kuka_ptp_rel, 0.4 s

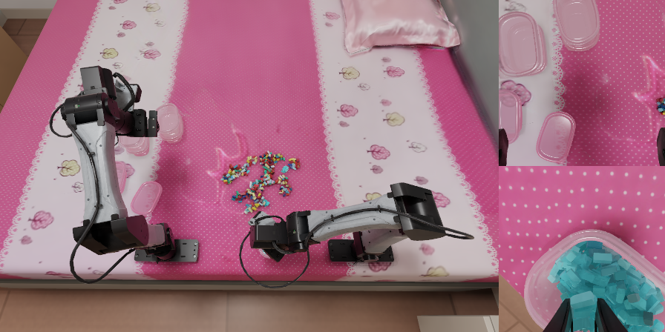R joints 92 86 51 -44 7 41, 13 -27 71, 12 19 -97, 77 -64 -3, 17. L joints 12 77 98 -84 7 11, 275 349 317, 47 -2 -88, 0 -100 2, 98. Camera -183 38 966, 46 1 -89, 0 -100 -1

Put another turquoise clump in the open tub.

R: PTP_REL {A1 0.31, A2 0.15, A3 0.07, A4 -0.10, A5 0.53, A6 0.28}
R: GRIP(0.0)
